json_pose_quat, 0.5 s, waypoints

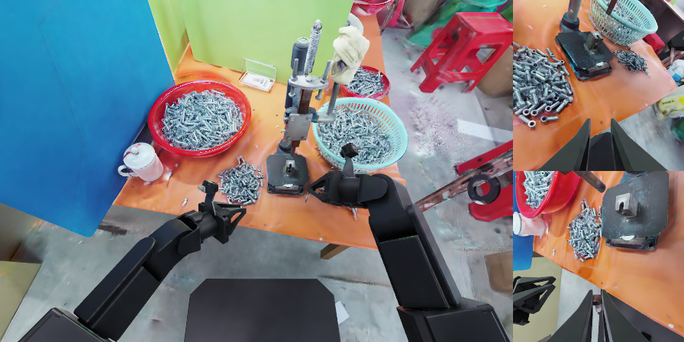R 459 -115 162, 37 61 -70, 7 -78 -63, 9. L 422 68 112, 52 -71 -48, -56 -71 44, 20. Base. Camera 217 24 674, 50 0 -87, 0 -100 0
{"right": {"position": [0.459, -0.115, 0.162], "rotation": [0.334, -0.923, 0.029, -0.190], "gripper": 0.009}, "left": {"position": [0.422, 0.068, 0.112], "rotation": [0.340, 0.841, -0.176, 0.382], "gripper": 0.020}, "base": [0.000, 0.000, 0.000]}

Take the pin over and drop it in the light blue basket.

{"right": {"position": [0.492, -0.254, 0.176], "rotation": [0.167, -0.955, 0.013, -0.244], "gripper": 0.000}, "left": {"position": [0.442, 0.156, 0.094], "rotation": [0.185, 0.930, -0.198, 0.247], "gripper": 0.021}}
